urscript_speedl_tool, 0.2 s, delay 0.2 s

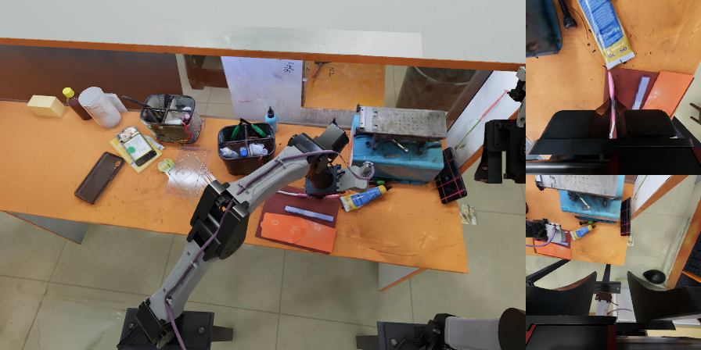R 377 535 261, 2 88 47, 100 -1 -4, 62. L 93 831 356, 38 92 -8, -14 -3 -99, 6. Camera 854, -8 89 46, 100 8 0

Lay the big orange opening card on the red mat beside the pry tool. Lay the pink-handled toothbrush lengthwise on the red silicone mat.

speedl(in_tool([0.000, 0.000, 0.000, 0.00, 0.00, 0.00]), a=5) # right
rq_move(77) # right
speedl(in_tool([0.000, 0.000, 0.003, 0.00, 0.00, 0.00]), a=5) # left
rq_move(255) # left
